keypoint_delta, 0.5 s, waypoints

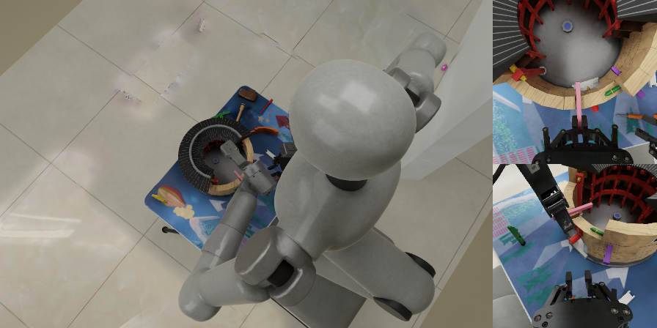R 92 1346 400, -79 57 -24, -29 0 96, 19. L -5 1324 348, -17 97 20, 77 0 64, 5. Camera 1431, 0 95 30, 100 0 0

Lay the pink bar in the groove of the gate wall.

R500500500499500504501500496 L497506501497500498504501504
